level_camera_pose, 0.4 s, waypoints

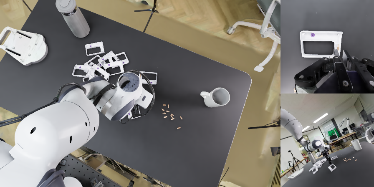R -35 930 158, 0 100 0, -26 0 96, 16. Camera 964, 0 98 20, 100 0 0
R491732290500600500474500596016

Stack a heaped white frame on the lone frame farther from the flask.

R486716294495600504496496600038
